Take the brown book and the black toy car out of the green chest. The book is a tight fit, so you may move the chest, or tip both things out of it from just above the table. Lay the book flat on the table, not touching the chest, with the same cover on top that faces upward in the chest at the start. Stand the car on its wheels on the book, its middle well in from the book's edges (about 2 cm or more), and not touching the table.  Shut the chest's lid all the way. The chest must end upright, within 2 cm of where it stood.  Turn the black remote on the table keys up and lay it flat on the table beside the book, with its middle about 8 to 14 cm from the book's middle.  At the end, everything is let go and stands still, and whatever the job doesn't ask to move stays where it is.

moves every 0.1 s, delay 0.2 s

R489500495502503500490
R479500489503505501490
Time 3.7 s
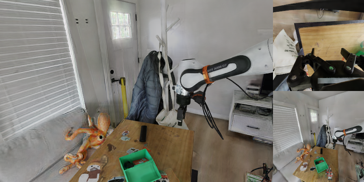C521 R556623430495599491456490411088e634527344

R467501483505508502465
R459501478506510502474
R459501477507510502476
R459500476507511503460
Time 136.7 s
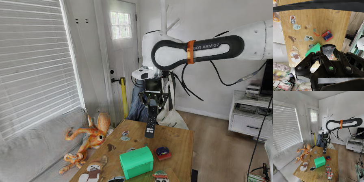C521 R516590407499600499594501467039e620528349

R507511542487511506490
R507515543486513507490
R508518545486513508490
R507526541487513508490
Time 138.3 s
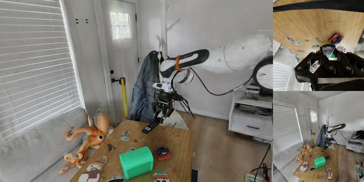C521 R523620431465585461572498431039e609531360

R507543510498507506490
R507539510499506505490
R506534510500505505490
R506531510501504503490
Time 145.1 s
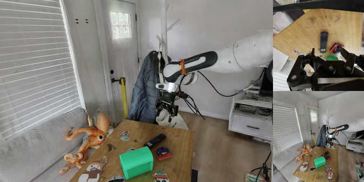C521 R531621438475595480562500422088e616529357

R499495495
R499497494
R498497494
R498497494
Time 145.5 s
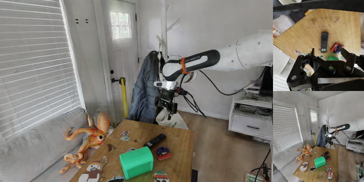C521 R531618438479596484562501421088e617529356

R498497494
R499497495
R500498497
hold
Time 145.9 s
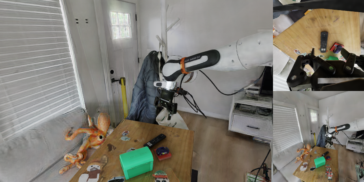C521 R530618437479596483562500422088e617529356

hold
hold
hold
hold
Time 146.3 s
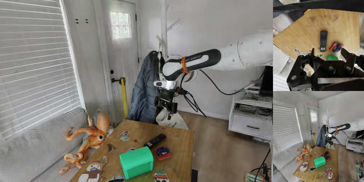C521 R530617436479596483562500422088e617529355

hold
hold
hold
hold
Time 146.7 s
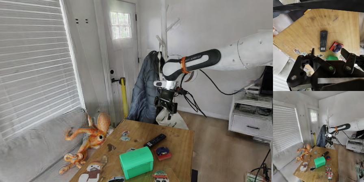C521 R530617436479596483562500422088e617529355

hold
hold
hold
hold
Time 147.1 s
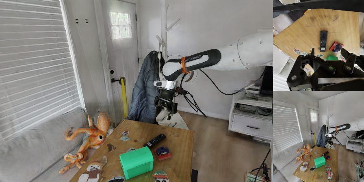C521 R530617436479596483562500422088e617529355

hold
hold
hold
hold
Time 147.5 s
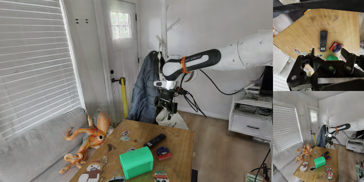C521 R530617436479596483562500422088e617529355

done
